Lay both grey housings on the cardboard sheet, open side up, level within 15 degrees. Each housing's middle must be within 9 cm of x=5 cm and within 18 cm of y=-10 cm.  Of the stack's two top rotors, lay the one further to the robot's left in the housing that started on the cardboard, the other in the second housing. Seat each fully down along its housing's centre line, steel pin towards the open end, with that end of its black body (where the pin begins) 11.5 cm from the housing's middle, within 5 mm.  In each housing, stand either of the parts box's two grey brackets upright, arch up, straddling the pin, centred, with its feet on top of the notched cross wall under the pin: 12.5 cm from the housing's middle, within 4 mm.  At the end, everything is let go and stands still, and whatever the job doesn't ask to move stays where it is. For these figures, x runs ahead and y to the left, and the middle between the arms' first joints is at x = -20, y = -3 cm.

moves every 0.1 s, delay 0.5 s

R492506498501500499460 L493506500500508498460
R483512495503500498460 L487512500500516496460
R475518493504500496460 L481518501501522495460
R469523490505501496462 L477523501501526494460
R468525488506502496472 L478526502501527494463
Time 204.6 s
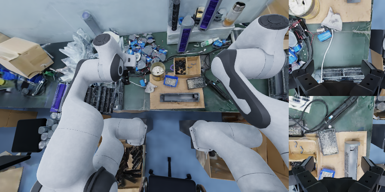C573 R576660318501600500496500400083e571577199 L447661322501600498496498400083e440576205

R469526487506502496482 L479527502501528494472
R470526488506502496491 L480528503501528494481
R471525488506502497500 L480528503501529494491
R471525488506502497500 L479527503502529494500
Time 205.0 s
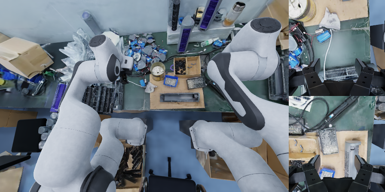C573 R570663317504600502497502400048e571578198 L441663322506600498477499403049e438576206

R472525489507502497500 L479527503502529494500
R472525489507502497500 L479527503502529494500
R472525489506502496500 L479527503501529495500
R472525488506502496500 L479527504501528495500
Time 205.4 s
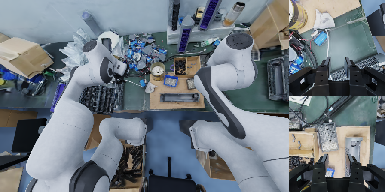C573 R562668315508599506498506400034e571579195 L436669322511599497454502411025e434575208

R472525489506502496500 L479527505501528495500
R472526489506502497500 L477526506501528495500
R473526490506502497500 L476525506501529495500
R473527490505502497500 L475524507501529495500
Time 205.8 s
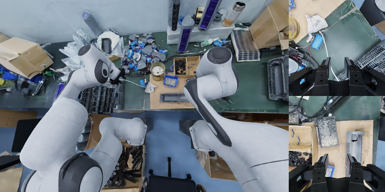C573 R554674313512599511498511401034e571581193 L429675321517598494432508427026e430574212

R472527490505502497500 L474524507501529495500
R471528490505502497500 L474524507501529496500
R471528490504502497500 L473525507500529496500
R471528490504502497500 L473525507500529496500
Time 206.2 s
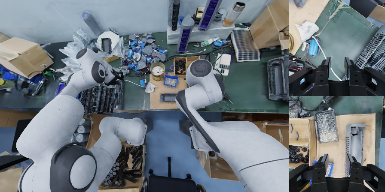C573 R544680309518597517498518402034e570581192 L423682321522597490414515451026e427572218

R471528490504502498500 L473526507500529496500
R472527491503502498500 L475525507500527496500
R475524492503502498500 L478522506500524497500
R478521494502502499500 L482519507500520497500e499499536
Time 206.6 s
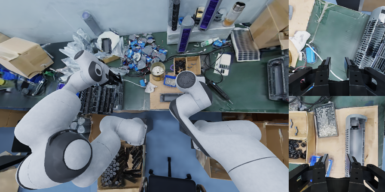C573 R536686307522595523499524403034e569580193 L416687321525596485405521477026e425571227

R484515497 L488514507500513498500e495500526
R488512500501502499500 L490512507500511498500
R490511501 L490511505500510499500
R490510502 L489510503500511499500e474508505
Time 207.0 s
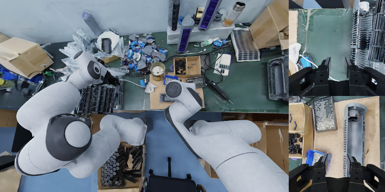C573 R529692304525593527500528404034e566579196 L410692321525595480403525500026e424570235

R491510502501502499500 L490509502501510499500e471509500
R491510502 L493507502501510498500
R491510502501502498500 L496505501501509497500
R492509502 L497504501501508497500e469512492
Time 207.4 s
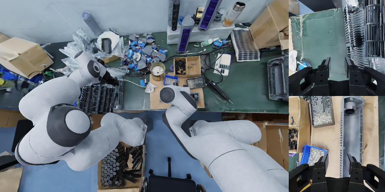C573 R525695302526592528500529404034e564578198 L406696322525594477405528512026e420571240

R494508502 L498503500500506497500e475510493
R497506503 L501501499500504497500
R499505504 L502499498499502498500
R499504504 L502499497
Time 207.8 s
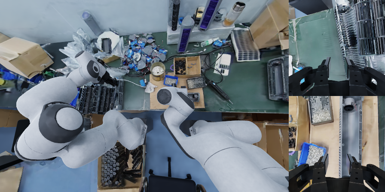C573 R523696302527592529499530405034e562577200 L404698323523594475406528519026e415572241

R499504504 L502499497
R499504503 L501500497
R499503502 L501500498
R500502501
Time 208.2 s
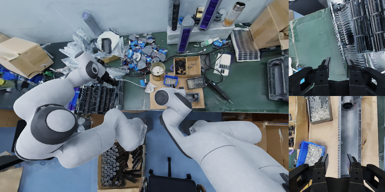C573 R521697301528592528499530405034e561577201 L403699323524594476407529524026e410574240

hold
hold
hold
hold
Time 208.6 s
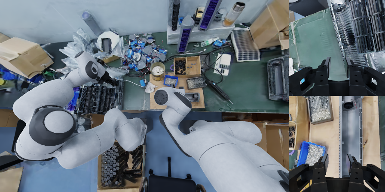C573 R521698302528592529498530405034e559576203 L403699323524594475408530525026e409575240

R501514500 L499508500499493502500
R502528501 L498516499497486504500
R505534501 L498524499496481505500e497502515
R508536501 L498531500495478507500e497502520
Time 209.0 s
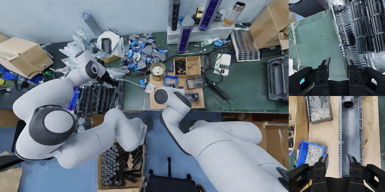C573 R521699302528592528498530405034e558576204 L403699323524594474408530524026e408575240

R509531502 L501533500497483506500
R509527503 L503532499499490505500
R509523503 L505529497501495504500
R509520502 L504526496502498503500e490505505
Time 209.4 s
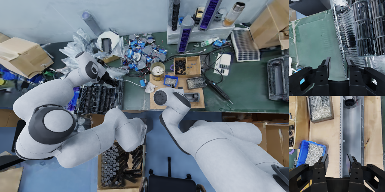C573 R521704303529591530499532405034e555575208 L403702322525593473405529511026e407576242

R508517501 L503522496502499503500e489506501
R507512500 L503516499503499502500
R507510500 L505514501503499500500
R507509500 L506513502504499500500
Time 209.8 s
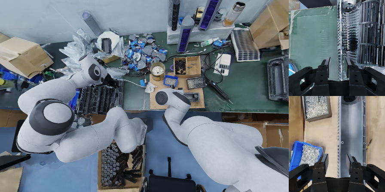C573 R522710305528591530499531405034e550574215 L404709321526593473404527499026e404577245

R508509500 L506514501504499500500
R508509501 L506514500503499500500e491505499
R508510501 L506514500503499500500e490506499
R508508500 L506512501503499500500
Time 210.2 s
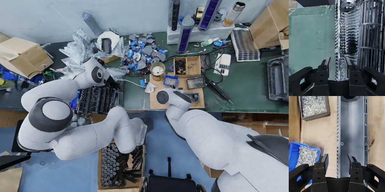C573 R523714306528592529499530405034e547573221 L404714319524593471403524499026e402578246

R507506499 L507509503504499499500
R506503499 L506507503504499499500
R506502499 L505505503504499500500
R506502499 L504505503504499500500
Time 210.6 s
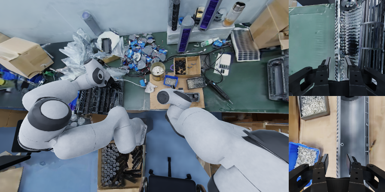C573 R523716306528592529499531405034e546573223 L404716319523593471403524498026e400580247

R506502499 L503504503504499501500
R506502499 L503504501
R505502499 L501502499
R504501499 L499501498
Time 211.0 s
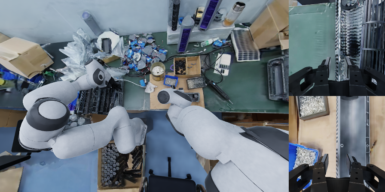C573 R524717306528592529499530405034e545573224 L405717319524593472403525498026e398581246

R502501499 L497500498
L496499498
L497499499
L498498499
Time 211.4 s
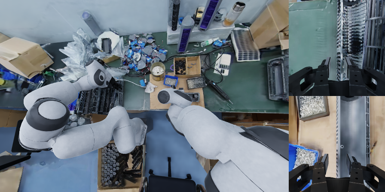C573 R525717306528592529498530405034e545573224 L406719320524594474403525498026e398581246

hold
hold
hold
hold
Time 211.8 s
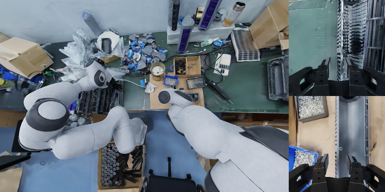C573 R525718306528592528498530405034e545573224 L405719319524594475403525497026e398581246

hold
hold
hold
hold
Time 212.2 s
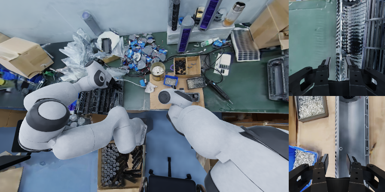C573 R525718306528592528498530405034e545573224 L405718319524594475403524498026e399580246

R500499500501500500466 L501500501500501499474
R500499500501500500466 L501500501500501499474
R500499500501500500469 L501500501500501499477
R501499500501499500479 L501500501500501499487
R501499500501499500489 L500500501499500499493
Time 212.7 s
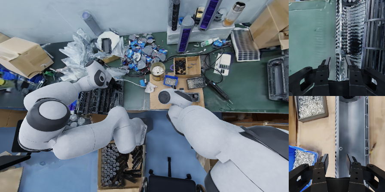C573 R525718306528592528498530405032e545573224 L405718319523594475403523498024e399580246

L498500502
L498500502
L498500502
L498499502
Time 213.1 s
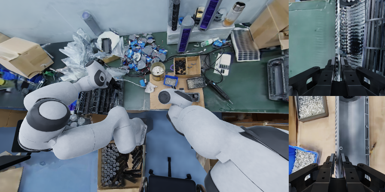C573 R525718306528592529498531405004e545573224 L406719319523594475403524499003e399580246

L499499502
hold
hold
L502498501
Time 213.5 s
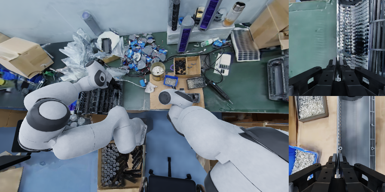C573 R525718306528591529499531405004e545574223 L406719319524594475403524498004e399580246

L504498501
R502499498491501500496 L507498501
R504497496483501500496 L509498501
R506497492474501500496 L511498500
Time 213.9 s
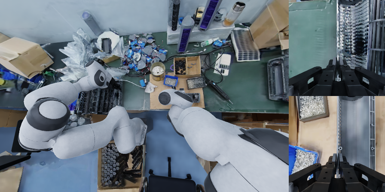C573 R525718306528591530499531405004e545574223 L405719319524594474403524498004e399580246

R504499488469501502496 L512498499500500501496
R503503484466502503496 L517498494500500506496
R503506481466503504496 L522498489500500511496
R504509477466504504496 L524497483500499516496
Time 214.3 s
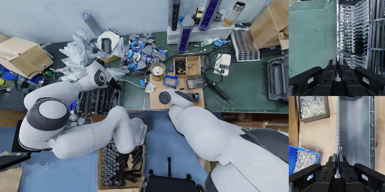C573 R527716307528592528499529404004e547573225 L406719319524594474403524498004e399580247

R505511476466505505496 L522497478500498520496
R502512479471504505496 L517489477499498522496
R499512484476503505496 L514482479499498522496
R496511489482502505496 L512476484500497519496
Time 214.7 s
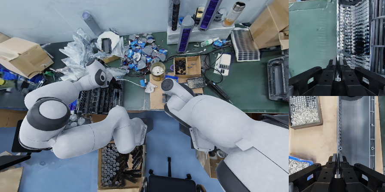C573 R531716304529596503496504400004e553570234 L409718320522594474403523500004e401579246

R494508493487501504496 L510475487500497515496
R495506496490500502496 L509476490501497512496
R496503499492499501496 L506483491501496507496
R497502500494499501496 L505485491502496506496
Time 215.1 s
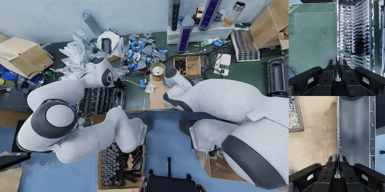C573 R535719298527593476490478403004e558570247 L416712317503596474400504502004e409575243

R498502501495500501496 L504487491502497505496
R499502501495500500496 L504488491501497506496
R499502501496500500496 L505489492501497505496
R498502501496500500496 L505490492501497505496
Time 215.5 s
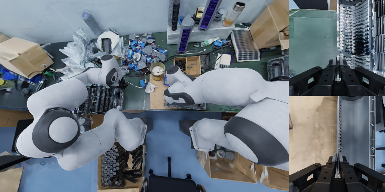C573 R534721296524592471490472404004e560570253 L419705316493596473400493501004e412574238

R498502501496500500496 L503491493501498506496
R497502502496500500496 L502491493502498506496
R497502502496501500496 L501492494502498506496
R497502502497501500496 L500494494502497505496
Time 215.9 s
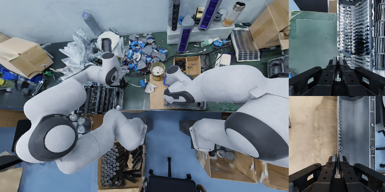C573 R534722296524592470491471405004e561570255 L420702316491596473400491501004e411574235

R497501501497501500496 L499497494501497504496
R497501501497501500496 L498499493501497503496
R497500502497501500496 L497499493501497503496
R497500501497501500496 L497499494501497503496
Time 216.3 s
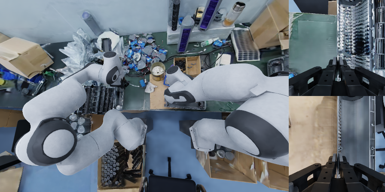C573 R535722296525592469492471405004e561571256 L422699316488596473401488501004e410574233

R498500501 L497499494501498503496
L499500495501498503496
R499500498 L500501495
R499499498 L501501497
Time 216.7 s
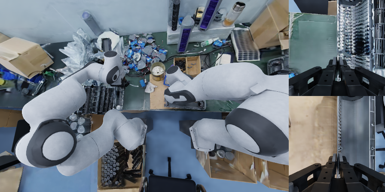C573 R534723297524592469491470405004e562571258 L422698315487595473401487501004e410575232

R499499498
hold
hold
R502499500
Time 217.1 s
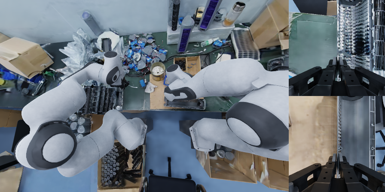C573 R534723297524591466490468406004e563571260 L421698314486595473401485499004e411575231

R502499500
R502499500
R502499500
R502499500
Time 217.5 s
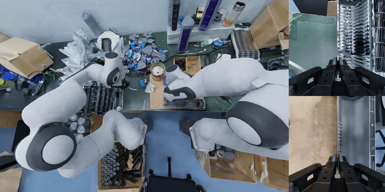C573 R533723297524591466491468406004e563572260 L421698314485595473401484498004e411575231

R502499500
R502499500
R502500500
hold
hold
R501501499
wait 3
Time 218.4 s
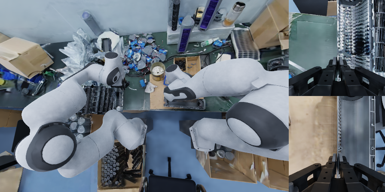C573 R534723297525591467490468406004e563571260 L421698314485595473401484498004e411575231

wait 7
R499500500500500501522 L515501501500495500496
R499500500500500501522 L530502503500490502496
R499500500500500501520 L544502504500486502496
R499500500500500501511 L539503504499488502496
R497492502 L541503505499486503496
R495484505 L542503505499483504496
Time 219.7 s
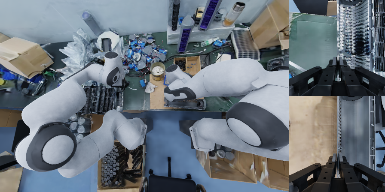C573 R534723297525591466490468406006e563571259 L421698314485595474401484498004e411575231

R494478508 L544503506499481504496
R493471510 L548503506498480504496
R492467512 L550503506498478504496
R492470510 L543503505498480503496
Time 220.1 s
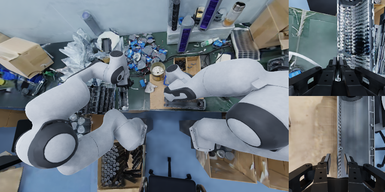C573 R534722297524591466489468406026e562571258 L434698315487595472403482486004e413573236

R500472518501498500500 L542502505498479504496
R508474526502498502500 L543502505498477503496
R511479525502498502500 L537501504499480503496
R518482529502499504500 L535501504499481502496
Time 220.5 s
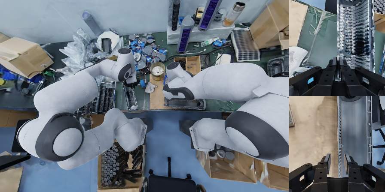C573 R533717300523592467489469406026e560570253 L446698316490594469407480471004e418571242

R522486532503499504500 L533501503499482502496
R526488536503499505500 L534501503498481502496e525497511
R520491529503499504500 L526501502498485501496e521498508
R521492532504498505500 L526501503498484501496
